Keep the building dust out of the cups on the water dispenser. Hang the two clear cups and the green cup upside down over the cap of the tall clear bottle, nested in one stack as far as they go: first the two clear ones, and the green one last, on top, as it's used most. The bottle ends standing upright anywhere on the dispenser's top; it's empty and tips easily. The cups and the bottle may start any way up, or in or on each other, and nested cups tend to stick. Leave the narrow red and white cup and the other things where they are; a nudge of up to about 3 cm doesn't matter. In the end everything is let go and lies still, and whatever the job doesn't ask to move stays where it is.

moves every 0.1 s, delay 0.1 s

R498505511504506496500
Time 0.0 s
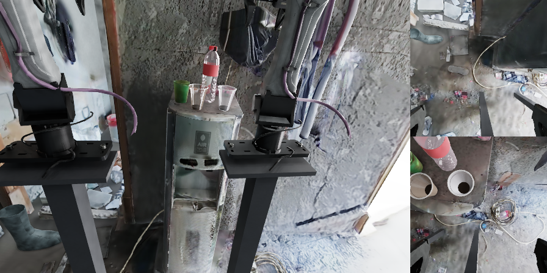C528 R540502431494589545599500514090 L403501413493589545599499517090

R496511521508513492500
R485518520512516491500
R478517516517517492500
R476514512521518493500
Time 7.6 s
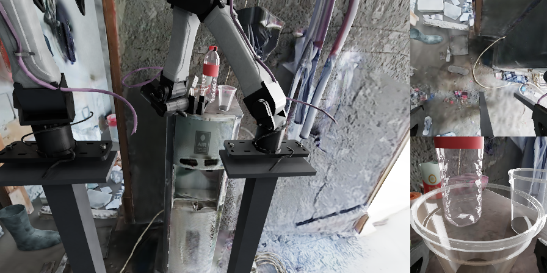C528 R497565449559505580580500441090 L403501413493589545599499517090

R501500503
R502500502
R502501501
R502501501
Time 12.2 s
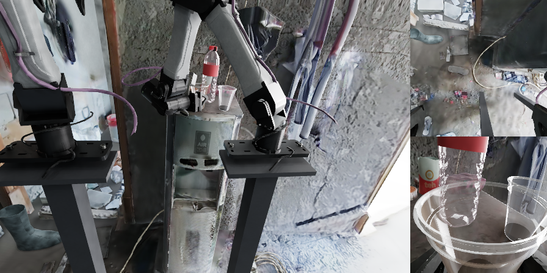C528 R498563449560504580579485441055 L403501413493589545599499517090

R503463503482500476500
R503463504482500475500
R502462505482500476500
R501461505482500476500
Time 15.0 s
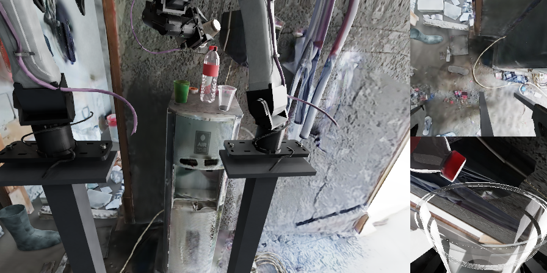C528 R504506457568504573460418541055 L403501413493589545599499517090

R507482510478502476500
R506485512478503476500
R507487513477503477500
R507488513478503477500
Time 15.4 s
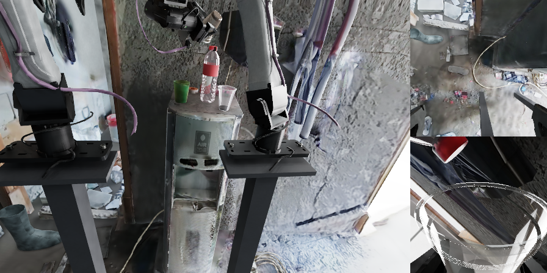C528 R505501461571504571447437557055 L403501413493589545599499517090

R508489513478503478500
R508491514478503479500
R508492515479504480500
R508495515480504482500
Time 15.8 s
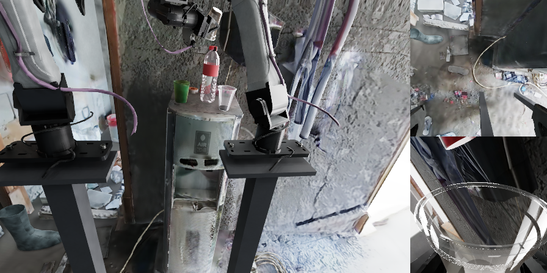C528 R507499465574504568439461569055 L403501413493589545599499517090

R508496515481503483500
R507497509486502487500
R506497507488502489500
R505496507490502491500
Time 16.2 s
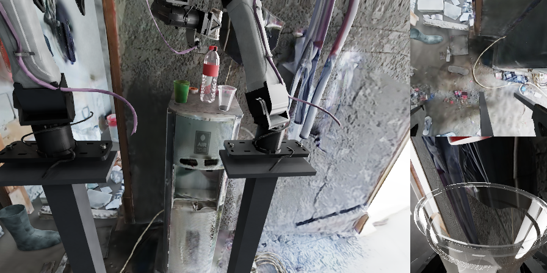C528 R509499470576504564437481576055 L403501413493589545599499517090

R504496508492502492500
R505497508492502493500
R506498508492502493500
R505497506493502494500
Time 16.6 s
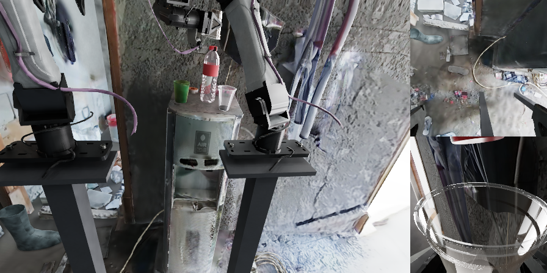C528 R509500472577504563437490577055 L403501413493589545599499517090

R504497506494502495500
R504497506495502495500
R504497504496501496500
R504497502496501497500
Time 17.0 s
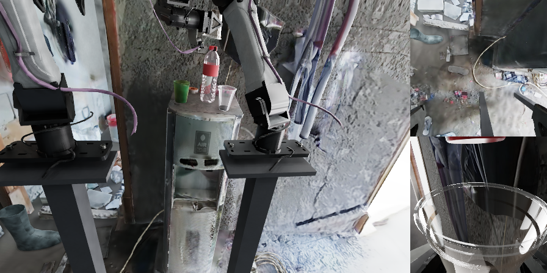C528 R510500474578505562438495579055 L403501413493589545599499517090

R504496500497501497500
R503496500
R503496500
R503496500
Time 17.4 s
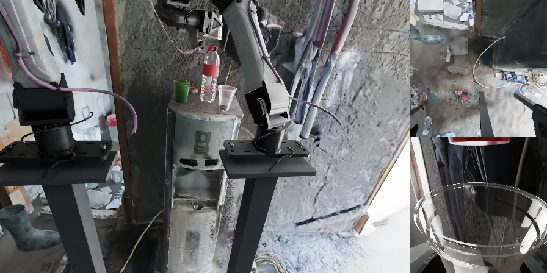C528 R510500474579505562438498579055 L403501413493589545599499517090

R503496501
R503496501
R503496501
R503496500
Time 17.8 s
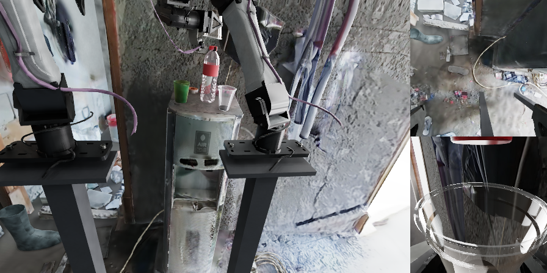C528 R510500474579505562438499579055 L403501413493589545599499517090

R503496500
R503497500
R502498500
R502498500
